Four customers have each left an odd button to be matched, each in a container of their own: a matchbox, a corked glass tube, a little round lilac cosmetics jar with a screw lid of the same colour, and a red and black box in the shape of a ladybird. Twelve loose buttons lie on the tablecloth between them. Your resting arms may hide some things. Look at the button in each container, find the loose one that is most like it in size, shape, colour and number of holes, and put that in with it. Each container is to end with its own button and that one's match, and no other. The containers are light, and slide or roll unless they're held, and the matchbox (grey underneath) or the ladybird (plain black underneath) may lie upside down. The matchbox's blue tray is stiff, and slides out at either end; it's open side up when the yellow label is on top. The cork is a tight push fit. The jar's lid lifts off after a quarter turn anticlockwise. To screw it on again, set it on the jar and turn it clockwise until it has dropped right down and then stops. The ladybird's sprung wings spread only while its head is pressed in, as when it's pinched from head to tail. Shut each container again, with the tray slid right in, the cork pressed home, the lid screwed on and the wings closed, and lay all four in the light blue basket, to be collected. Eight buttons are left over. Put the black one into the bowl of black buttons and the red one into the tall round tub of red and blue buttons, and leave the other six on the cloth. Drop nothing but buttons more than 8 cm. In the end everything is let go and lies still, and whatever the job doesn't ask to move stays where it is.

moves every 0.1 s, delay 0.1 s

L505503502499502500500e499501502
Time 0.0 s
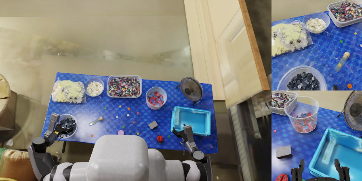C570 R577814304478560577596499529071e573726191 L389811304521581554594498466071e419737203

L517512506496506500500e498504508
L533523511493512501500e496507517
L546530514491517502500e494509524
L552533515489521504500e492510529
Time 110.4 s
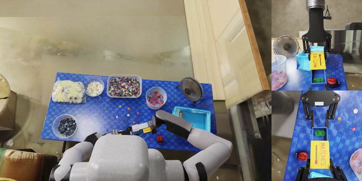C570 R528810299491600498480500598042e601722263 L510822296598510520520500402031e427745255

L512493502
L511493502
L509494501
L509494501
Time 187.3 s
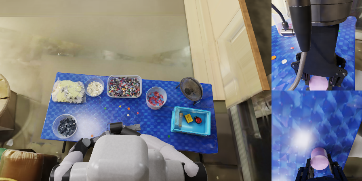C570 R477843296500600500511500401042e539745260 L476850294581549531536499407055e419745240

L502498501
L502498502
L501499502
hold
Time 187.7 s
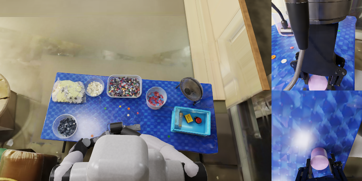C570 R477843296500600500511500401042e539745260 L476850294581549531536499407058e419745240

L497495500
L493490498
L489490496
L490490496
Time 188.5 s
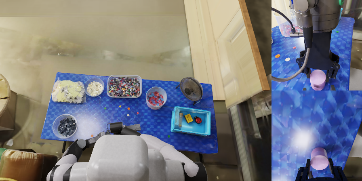C570 R477843296500600500511500401042e539745260 L469844292581549531536500407058e411742234

L500498500
hold
L501499501
hold
L501499501
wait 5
R500486500
R500472500
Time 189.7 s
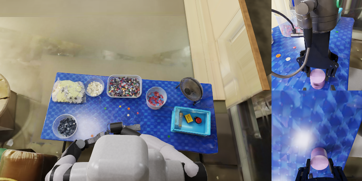C570 R477841295500600499511499401042e540745260 L469844292581549531536500407058e410742233

R500480503
R500494503
hold
hold
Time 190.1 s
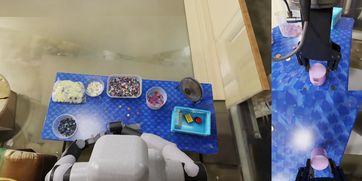C570 R477836296500600500511500401042e543745262 L469843292582549531536500407058e410742233

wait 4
R504501501500499501490e505501498
R512502505501497502490e514503495
R524502511502495503490e527504492
R537501515504493504490e539504488
R551498520506491504490e551502483
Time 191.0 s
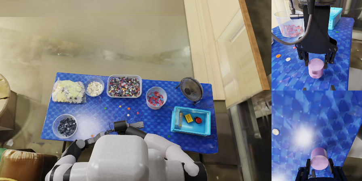C570 R485836300495600504519505402042e553746258 L469843292582549531536500407058e410742233

R563493523508488503490e558498479
R572485526510485501490e562492476
R578476525512483498490e563485475
R579467523512481495490e562478476
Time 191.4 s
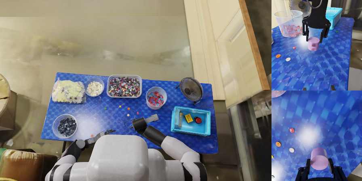C570 R512830311491598517540519411042e575742250 L469843292582549531536500407058e410742233

R575461520512479492490e557473478
R568456517512479490490e551469481
R556457511510479490490e544468484
R543461507508481490490e535471487
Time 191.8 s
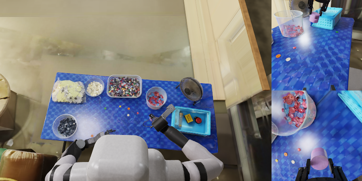C570 R537815317496595530566525429042e594734243 L469843292582549531536500407058e410742233

R531469504506485491490e525477491
R517481502504491495490e514485495
R507492500501497498490e506494498
R501498500
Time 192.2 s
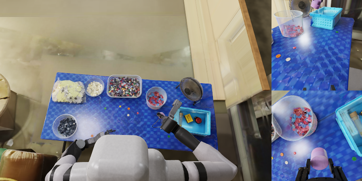C570 R548805319499593536580523444042e603725240 L469843292582549531536500407058e410742233

hold
hold
hold
hold
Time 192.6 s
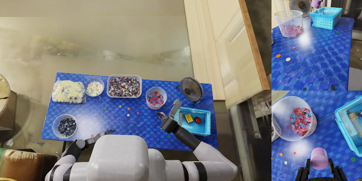C570 R548804319500593536580522444042e604725240 L469843292582549531536500407058e410742233

R502501501500499500490e501499499
R509503504501497499490e503497498
R519506507501494497490e505495497
R530510508500491495490e507492496
R538512508499489494490e508491496
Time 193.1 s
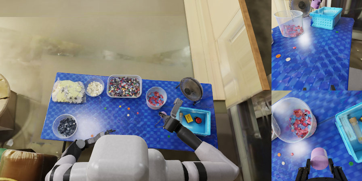C570 R552806321499593537584521450042e605724239 L469843292582549531536500407058e410742233

R546513505497488493490e509489496
R551514501495488494490e510487496
R555513495492488494490e510486496
R557512488490489494490e510486496
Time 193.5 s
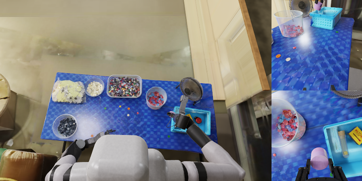C570 R572812322499596529594510469042e609718237 L469843292582549531536500407058e410742233

R557509483489490496490e510485496
R555505478488491497490e509485496
R552501476488494498490e508486497
R545499475488496499490e507488498
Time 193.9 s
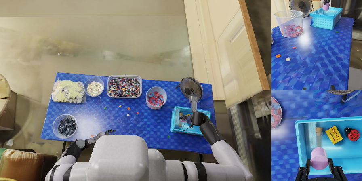C570 R590814315499599515598504480042e612714236 L469843292582549531536500407058e410742233

R538497477489497499490e505490499
R528496483492498499490e504492499
R517497490496499499490e503495499
R507499495e501497499
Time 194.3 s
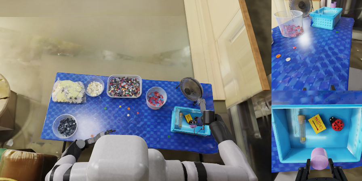C570 R604813306500600501599500484042e614710235 L469843292582549531536500407058e410742233

R502500498
hold
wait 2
R501515500
R501530500
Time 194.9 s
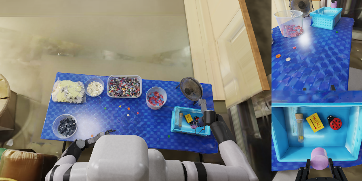C570 R605814306500600501599500485042e614710235 L469843292582549531536500407058e410742233

R496527499
R497526500e496507512
R499529502e496507514
R501525500
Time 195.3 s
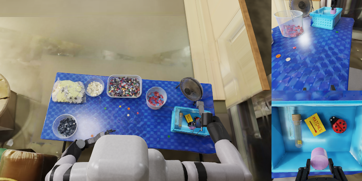C570 R604826305500600501599500485042e611715238 L469843292582549531536500407058e410742233

R499520502
R498519501
R498517501
R498513501
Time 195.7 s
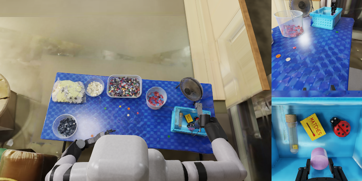C570 R605835305500600500599500485042e608719242 L469843292582549531536500407058e410742233

R498510501e498502508
R499509501e499500508
R500507501
R501504502
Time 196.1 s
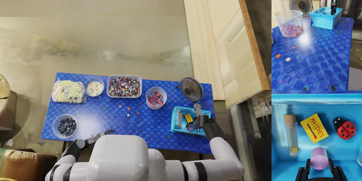C570 R605839305500600500599500485042e607720244 L469843292582549531536500407058e410742233

R498504501
R498505501
R498506501
R499505501
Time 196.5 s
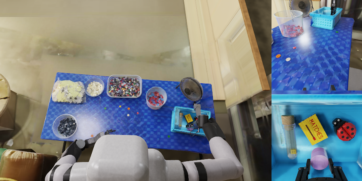C570 R605840305500600500599500485042e607721244 L469843292582549531536500407058e410742233

R499503501
hold
hold
hold
